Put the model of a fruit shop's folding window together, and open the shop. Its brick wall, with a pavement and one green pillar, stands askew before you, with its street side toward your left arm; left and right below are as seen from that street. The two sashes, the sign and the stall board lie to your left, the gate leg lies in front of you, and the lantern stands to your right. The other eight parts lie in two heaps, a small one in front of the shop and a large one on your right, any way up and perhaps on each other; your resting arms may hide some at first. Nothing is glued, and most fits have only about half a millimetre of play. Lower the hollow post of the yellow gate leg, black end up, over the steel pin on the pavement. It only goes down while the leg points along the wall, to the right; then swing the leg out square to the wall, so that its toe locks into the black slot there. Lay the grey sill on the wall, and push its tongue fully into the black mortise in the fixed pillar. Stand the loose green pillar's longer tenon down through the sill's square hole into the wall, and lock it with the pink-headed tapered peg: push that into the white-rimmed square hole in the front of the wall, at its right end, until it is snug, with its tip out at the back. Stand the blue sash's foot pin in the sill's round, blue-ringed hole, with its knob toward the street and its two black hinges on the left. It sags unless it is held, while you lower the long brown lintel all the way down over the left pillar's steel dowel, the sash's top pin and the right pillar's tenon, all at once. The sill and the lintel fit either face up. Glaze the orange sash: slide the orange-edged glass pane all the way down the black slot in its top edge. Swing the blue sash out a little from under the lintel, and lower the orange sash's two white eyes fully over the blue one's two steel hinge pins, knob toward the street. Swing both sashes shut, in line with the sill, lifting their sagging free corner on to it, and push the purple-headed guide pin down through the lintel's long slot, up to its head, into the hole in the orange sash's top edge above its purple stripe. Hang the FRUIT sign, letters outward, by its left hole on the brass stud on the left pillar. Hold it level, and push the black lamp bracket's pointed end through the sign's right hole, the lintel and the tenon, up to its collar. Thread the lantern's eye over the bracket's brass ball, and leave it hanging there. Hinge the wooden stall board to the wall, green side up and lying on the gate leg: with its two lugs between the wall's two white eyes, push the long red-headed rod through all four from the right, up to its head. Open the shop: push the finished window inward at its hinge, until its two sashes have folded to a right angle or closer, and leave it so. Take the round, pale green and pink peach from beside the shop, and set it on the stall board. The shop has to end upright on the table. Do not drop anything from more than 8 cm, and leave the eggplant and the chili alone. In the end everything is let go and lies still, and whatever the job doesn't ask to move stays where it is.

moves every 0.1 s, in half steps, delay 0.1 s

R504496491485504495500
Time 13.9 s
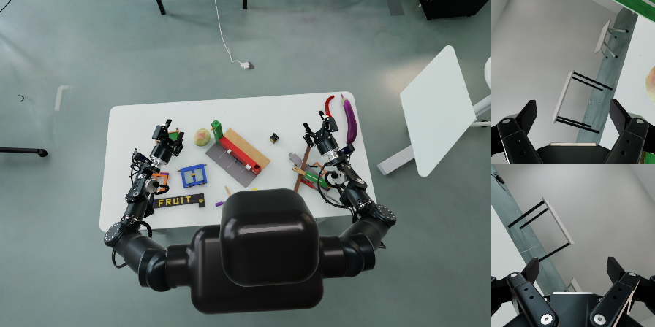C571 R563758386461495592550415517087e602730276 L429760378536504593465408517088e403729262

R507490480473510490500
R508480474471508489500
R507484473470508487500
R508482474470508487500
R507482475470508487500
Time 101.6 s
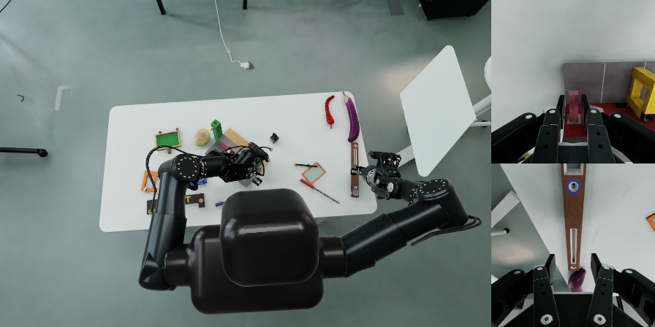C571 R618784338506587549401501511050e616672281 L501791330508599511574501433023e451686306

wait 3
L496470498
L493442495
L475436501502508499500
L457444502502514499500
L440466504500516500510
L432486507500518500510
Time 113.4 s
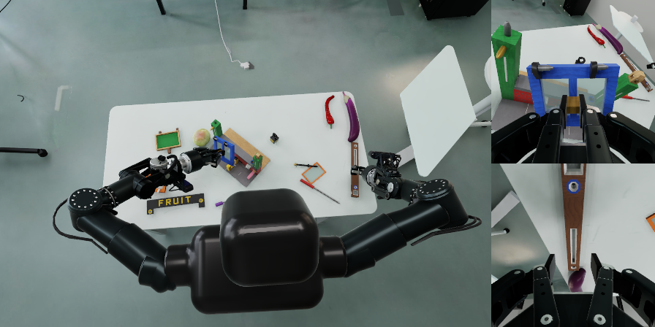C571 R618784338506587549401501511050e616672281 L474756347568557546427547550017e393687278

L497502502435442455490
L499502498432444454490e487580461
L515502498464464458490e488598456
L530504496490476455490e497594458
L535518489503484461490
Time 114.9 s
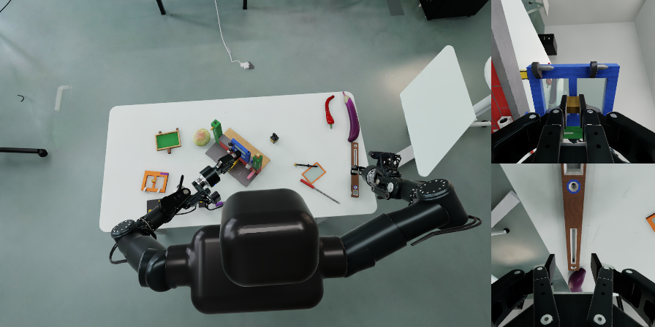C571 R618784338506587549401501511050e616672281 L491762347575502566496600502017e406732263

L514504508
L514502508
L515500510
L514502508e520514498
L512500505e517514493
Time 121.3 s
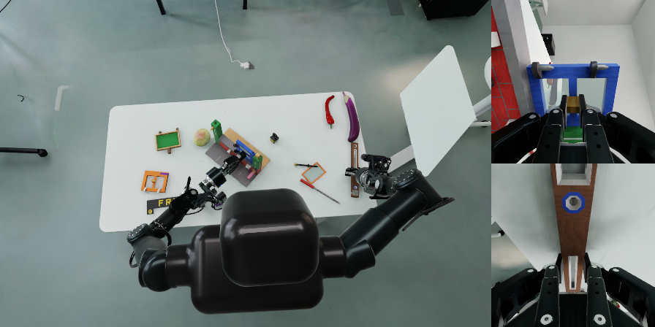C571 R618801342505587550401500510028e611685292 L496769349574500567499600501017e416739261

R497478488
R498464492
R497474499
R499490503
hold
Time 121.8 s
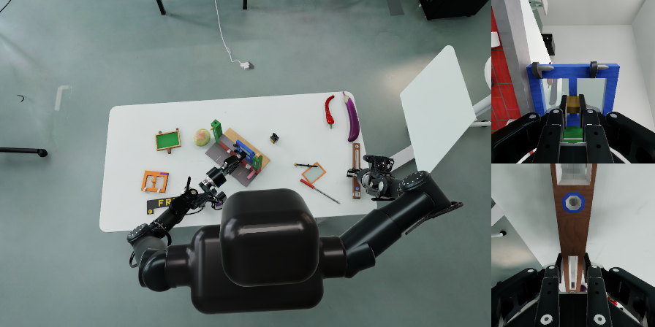C571 R618797340505587550401500510028e613681289 L496769349574500567499600501017e416739261

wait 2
R528494509
R556490516502496499490
R547492514
R539498524500496500490
R541500543500494500490
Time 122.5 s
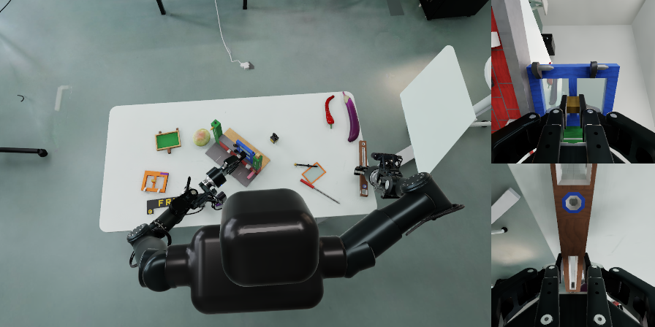C571 R625795342505586551400500509028e613681288 L496769349574500567499600501017e416739261

R537498541502496499490
R519502545500494500490
R516502560500494500490
R512500569502492499490
R504502567502494499490
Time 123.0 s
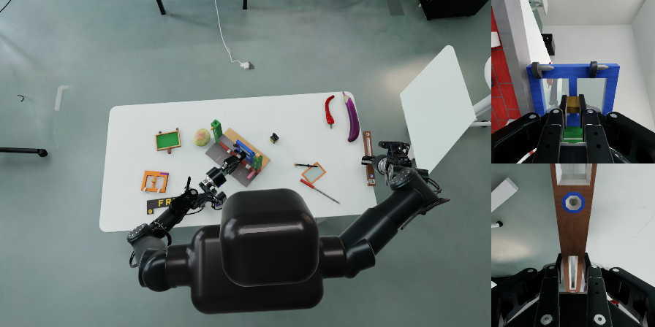C571 R633795355501586550400500503028e610690293 L496769349574500567499600501017e416739261

R494504570500496500490
R490504547
R487504521
R486504508
R483500507
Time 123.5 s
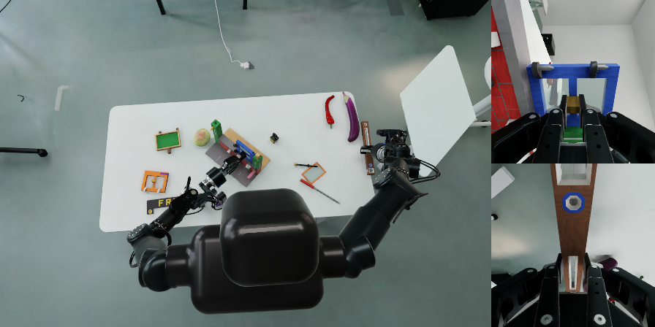C571 R633795366501586550400500501028e604699297 L496769349574500567499600501017e416739261

R481500504
R486498504
R489498502
R489498502
R488500500
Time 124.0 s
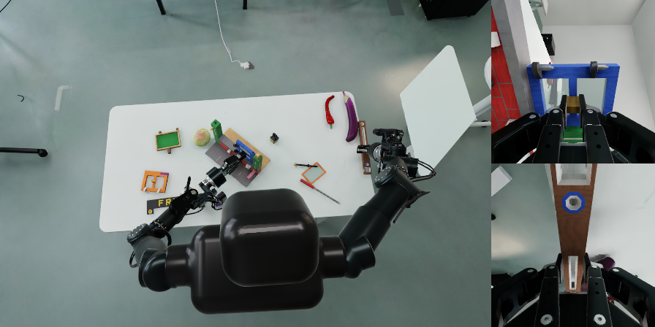C571 R629795366500586550400500501028e604697298 L496769349574500567499600501017e416739261

R488500500e508494493
R488500500e508494493
R496488498
R504478495
R508460482
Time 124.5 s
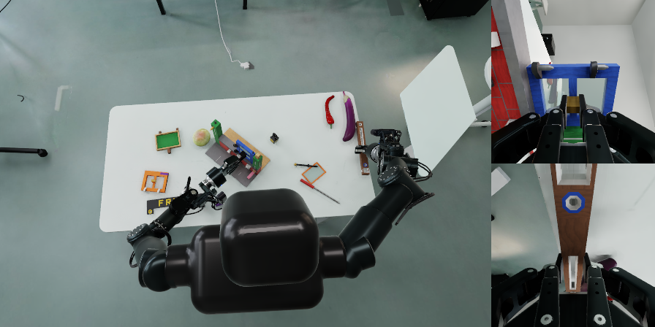C571 R628794365500587550400500500028e606694297 L496769349574500567499600501017e416739261

R503450468
R501464481
R500484500
hold
hold
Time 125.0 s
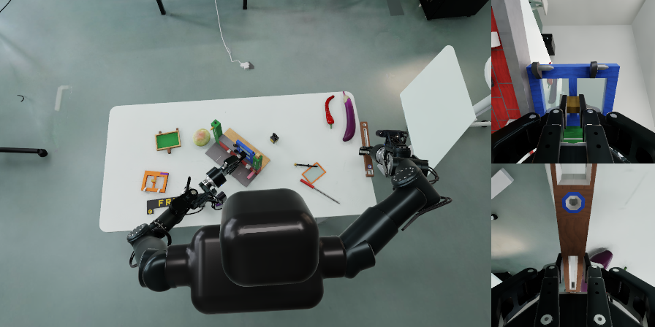C571 R628787361500586550400500501028e610684293 L496769349574500567499600501017e416739261

hold
R484482493500496500490
R469464483499492498490
R452458489500490500490
R438462497500490500490
R443472498498490501490
R441476502498490501490
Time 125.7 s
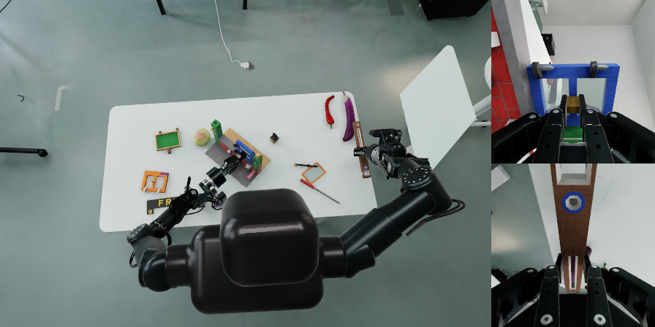C571 R620781358498587549400501494028e611676290 L496769349574500567499600501017e416739261

R437476502499488498490
R425476502497486499490
R453484502498492501490
R451484503500490500490
R438480501499488498490
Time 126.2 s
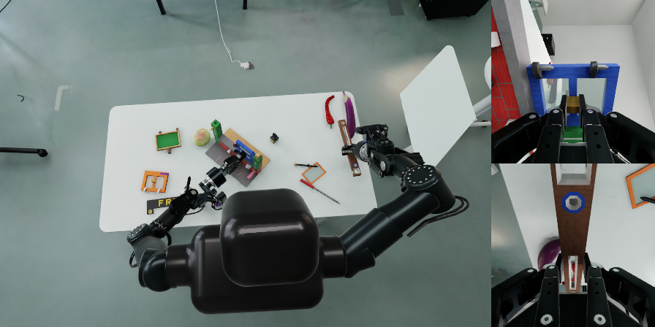C571 R605775359494588547401501485028e610670290 L496769349574500567499600501017e416739261

R423476503498486501490
R449484504498490501490
R451484503498490501490
R438482501498488501490e495494503
R423476503500486500490e491492505
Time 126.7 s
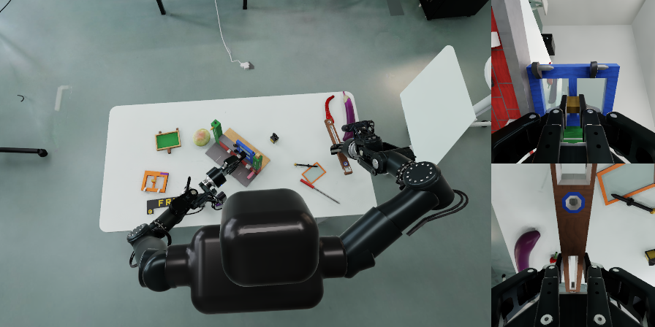C571 R592771358490589544403502476028e607667291 L496769349574500567499600501017e416739261

R450486501500492500490
R449486499498492501490
R439482498497488499490
R423476503500486500490
R450484501500490500490
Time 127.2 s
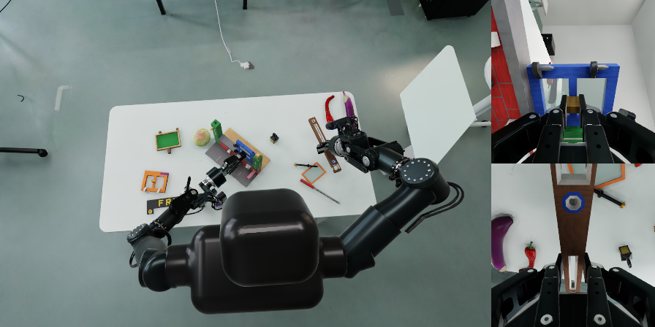C571 R575766359486590542406502466028e604665293 L496769349574500567499600501017e416739261

R449486499498490501490
R437482499498488501490
R424476500501486502490
R452484500500492500490
R451486498500490500490
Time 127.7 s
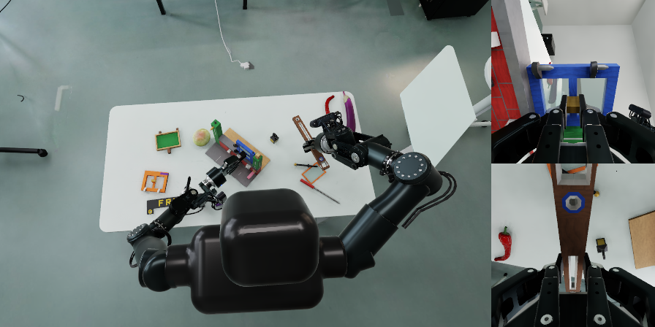C571 R561762359482590540410501457028e599662297 L496769349574500567499600501017e416739261

R437482499500488500490
R424478500499486503490
R449486499500492500490
R452486500500492500490
R436484498501488502490e480502514
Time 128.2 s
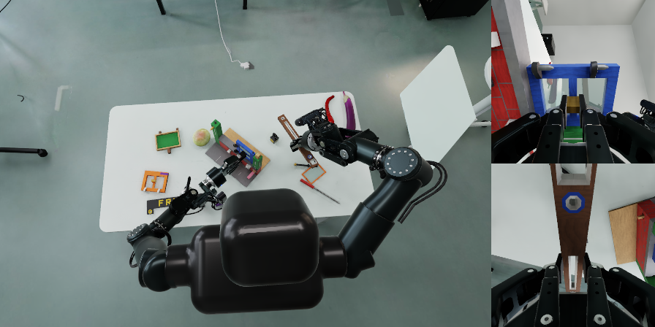C571 R547758359478590538413501450028e593660300 L496769349574500567499600501017e416739261

R426478499501486502490e474502515
R452488497498492501490
R452488500501492502490
R438482501501490502490
R425478497501486502490
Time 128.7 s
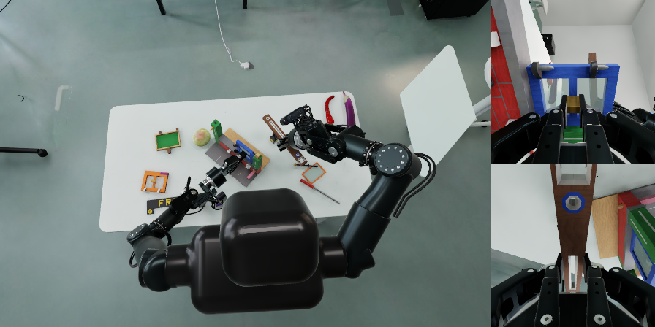C571 R533754358474589536418500442028e587660303 L496769349574500567499600501017e416739261

R451486498503492501490
R451488498501492502490
R437484499501490502490
R425478497501486502490
R450486497501490502490
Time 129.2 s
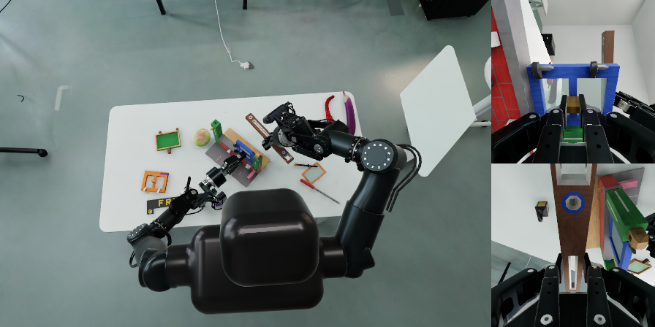C571 R518750358470589535424500435028e578659306 L496769349574500567499600501017e416739261

R451486498501492502490
R439484498501492502490
R426480496504488502490
R431482496504488502490
R440484496501490502490
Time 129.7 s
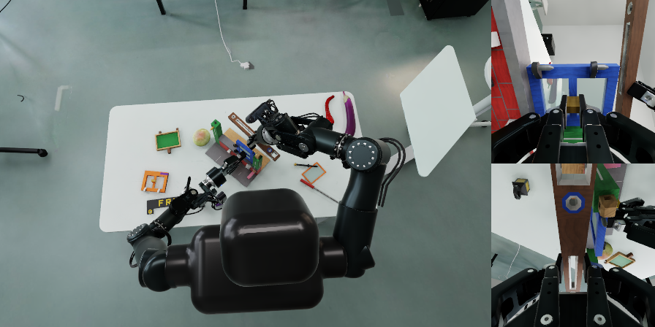C571 R503746358466588534430500429028e570658307 L496769349574500567499600501017e416739261

R450486497501492502490
R467492498e485508506
R473496497501496502490e490512506
R474500499501496502490
R476500498
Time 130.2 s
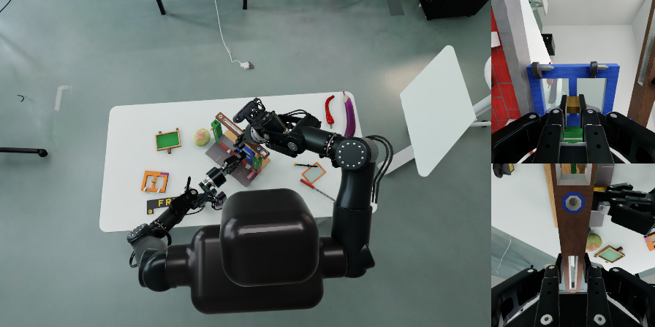C571 R494743358463587533434500425028e564660308 L496769349574500567499600501017e416739261

R479500496500496500490
R485502497
R487506498
R490510499
R490512499500498500490
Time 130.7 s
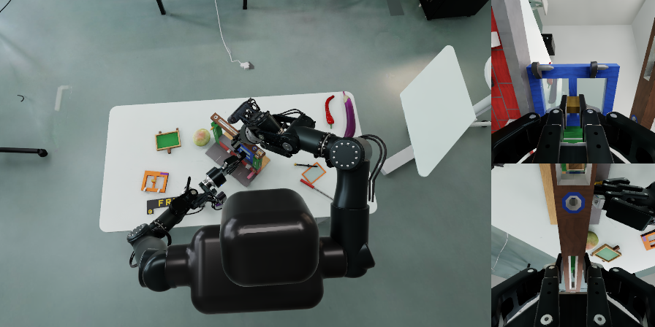C571 R490744358462587533435500424028e561661309 L496769349574500567499600501017e416739261

R490512499
R495508499
Re506508503
hold
hold
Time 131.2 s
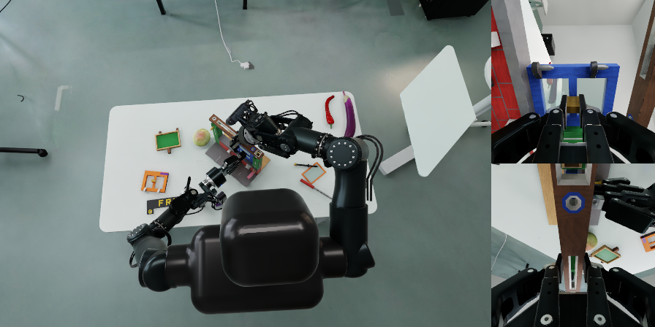C571 R489746358462587532436501423028e560662310 L496769349574500567499600501017e416739261

hold
hold
R500502500499500503490
R499506503
R500510500
R499510498
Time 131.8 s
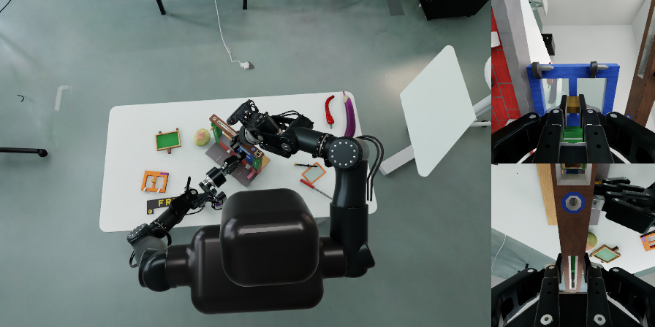C571 R489746358461586532436500423028e561663310 L496769349574500567499600501017e416739261

R499512498
R499512498
R499512498
R500512500
R500514500
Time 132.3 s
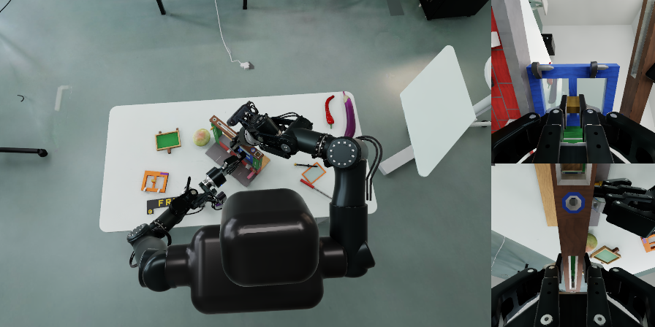C571 R489749358461586532436499423028e561665311 L496769349574500567499600501017e416739261

R499514498
R499514498e506518506
R499514498e507520508
R498514497
R499514498
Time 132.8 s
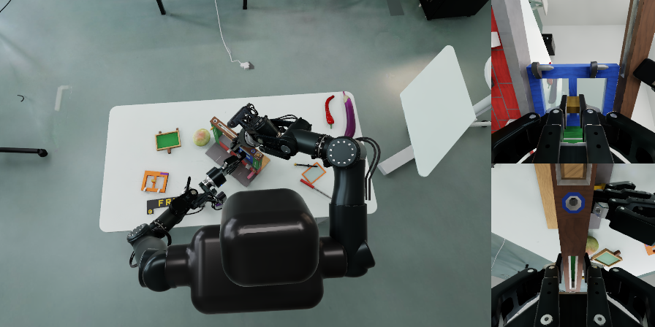C571 R489752358461586532436500423028e561668312 L496769349574500567499600501017e416739261

R499510498
R499504498
hold
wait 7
R499502498500500500514
R499502498500500500514
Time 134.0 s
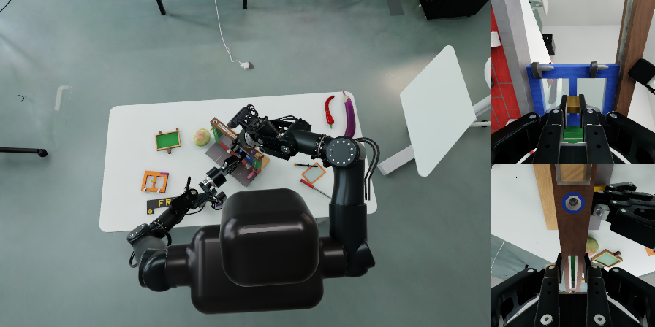C571 R489753358461586532436500423028e561669312 L496769349574500567499600501017e416739261

R499502498500500500511
hold
hold
hold
L498500497500484500490
L497500495500470500490
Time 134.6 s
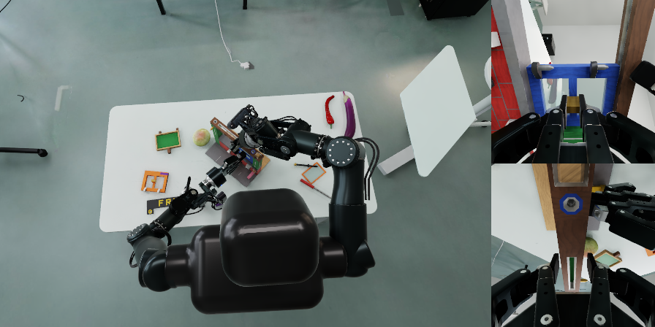C571 R488753358461586532436500423040e561669312 L495769349573500568498600502017e416740260

L497502488499466498490
L497502488499466498490
L499502487499466498490
L499502487499466498490
L499502491499482498490
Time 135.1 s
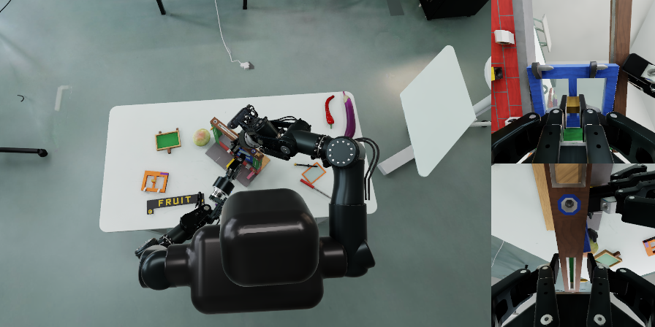C571 R489753358461586532436499423040e561669312 L495769347552500585498600502017e422744250

L501502495
hold
hold
L502500499500500500514
L502502499500500500514
L502502499500500500511
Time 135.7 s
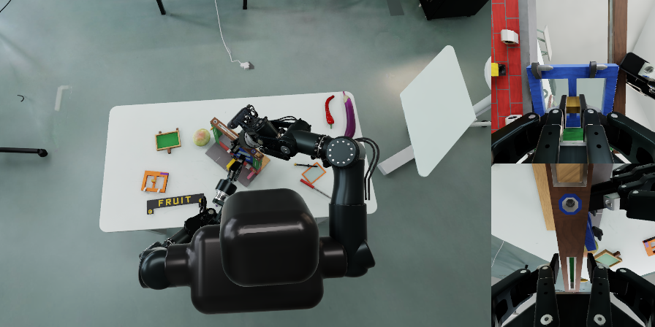C571 R489753358461586532436500423040e561669312 L495769346545499589498600501023e425746247

hold
hold
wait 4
R511476498500498500500 L480496486
R520452495501496497500 L462490474499502503500
R542450501502494492500 L448492474502504511500
